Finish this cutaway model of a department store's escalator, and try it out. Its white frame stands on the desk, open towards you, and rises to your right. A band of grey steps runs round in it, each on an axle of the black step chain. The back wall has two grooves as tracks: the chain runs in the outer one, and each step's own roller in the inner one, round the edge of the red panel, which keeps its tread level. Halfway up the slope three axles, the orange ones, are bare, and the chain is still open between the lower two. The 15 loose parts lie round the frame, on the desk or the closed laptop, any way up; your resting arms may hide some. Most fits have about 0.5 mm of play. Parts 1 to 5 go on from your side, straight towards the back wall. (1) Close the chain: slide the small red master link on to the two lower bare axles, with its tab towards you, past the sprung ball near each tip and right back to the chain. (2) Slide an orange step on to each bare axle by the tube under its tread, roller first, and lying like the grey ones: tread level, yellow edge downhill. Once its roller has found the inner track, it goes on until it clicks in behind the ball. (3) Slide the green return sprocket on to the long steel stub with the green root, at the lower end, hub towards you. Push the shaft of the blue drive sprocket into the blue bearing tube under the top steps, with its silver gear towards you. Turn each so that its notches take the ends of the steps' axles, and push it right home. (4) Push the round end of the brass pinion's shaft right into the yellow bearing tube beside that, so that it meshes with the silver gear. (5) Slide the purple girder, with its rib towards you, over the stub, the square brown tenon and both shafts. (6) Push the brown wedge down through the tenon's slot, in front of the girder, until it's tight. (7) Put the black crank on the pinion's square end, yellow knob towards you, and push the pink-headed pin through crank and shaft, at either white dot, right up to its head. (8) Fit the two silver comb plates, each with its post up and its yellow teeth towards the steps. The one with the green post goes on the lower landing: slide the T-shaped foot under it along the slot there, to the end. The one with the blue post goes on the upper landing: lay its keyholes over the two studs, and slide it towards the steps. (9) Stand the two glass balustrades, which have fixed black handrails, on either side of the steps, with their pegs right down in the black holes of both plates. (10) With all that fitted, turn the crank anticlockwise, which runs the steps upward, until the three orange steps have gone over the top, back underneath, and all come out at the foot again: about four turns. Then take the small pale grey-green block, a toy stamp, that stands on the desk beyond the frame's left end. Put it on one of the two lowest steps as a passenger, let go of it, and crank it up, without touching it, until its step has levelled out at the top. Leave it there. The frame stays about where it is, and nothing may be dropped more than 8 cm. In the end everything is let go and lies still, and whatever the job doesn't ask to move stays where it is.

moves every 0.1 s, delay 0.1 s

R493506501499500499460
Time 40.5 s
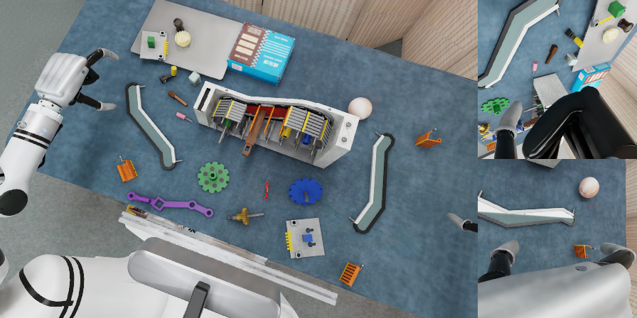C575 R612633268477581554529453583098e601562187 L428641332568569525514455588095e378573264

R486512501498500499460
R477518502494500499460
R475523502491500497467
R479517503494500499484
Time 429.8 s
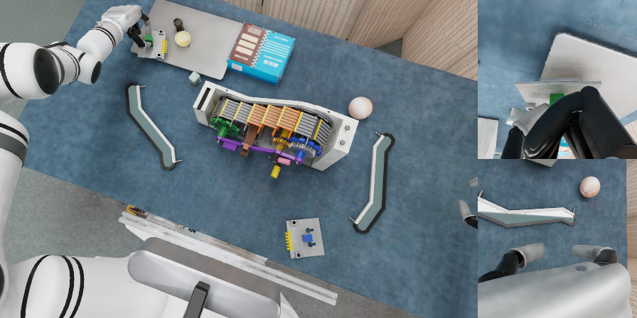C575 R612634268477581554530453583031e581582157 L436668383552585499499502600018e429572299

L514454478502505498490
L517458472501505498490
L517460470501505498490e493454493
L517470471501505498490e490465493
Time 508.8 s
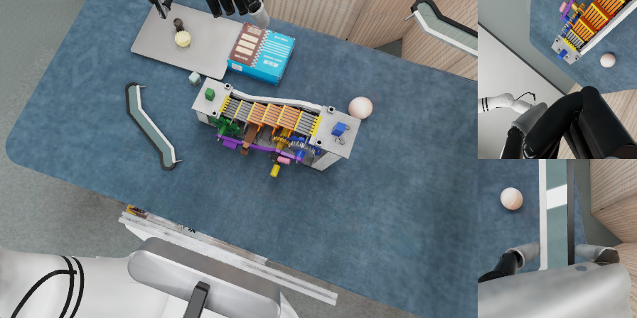C575 R622614334479589540545472585041e584538239 L512590329575553460500560580026e440516279

R484495508504489495490 L527495479496500500500
R480494508505488494490 L515497488
R474492507507485493490 L504500496
R467492505507483493490
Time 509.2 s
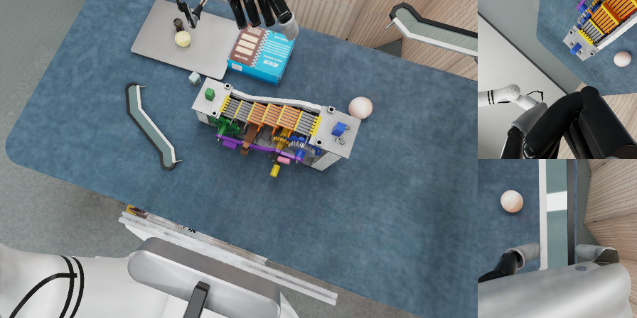C575 R614612336478588543526463589041e586541238 L519588324575551458501563578026e445517279

R465492502507484492490
R478494501505490495490
R478495499505492496490
R471493497506490494490
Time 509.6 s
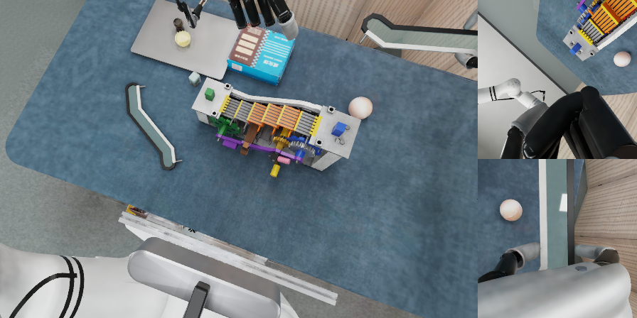C575 R603609336479586546508454589041e587543238 L519588324575551458501563578026e445517279

R470493498505490496490
R472492496505491496490
R469492494506490495490
R466491494506490495490
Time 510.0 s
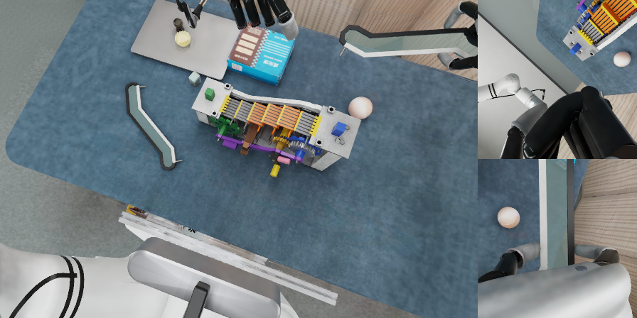C575 R590607334477584550492447585041e587543238 L519589324575551458501563578026e446517279

R467491493506491495490
R464491492505491496490
R463490492506491497490
R478492496504495498490
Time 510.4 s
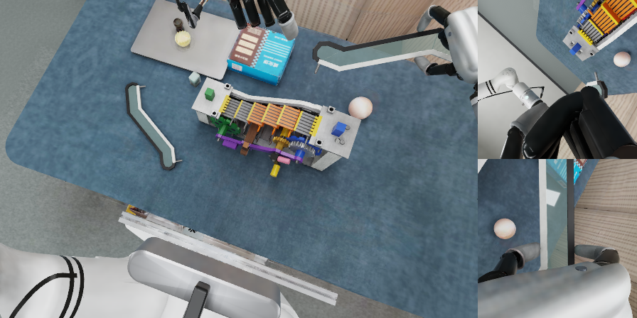C575 R577604330476581553478442579041e587543238 L519589324575551458501563577026e446517279

R478493495503496498490
R471492493504494497490
R464489491506492497490
R478493495504496498490
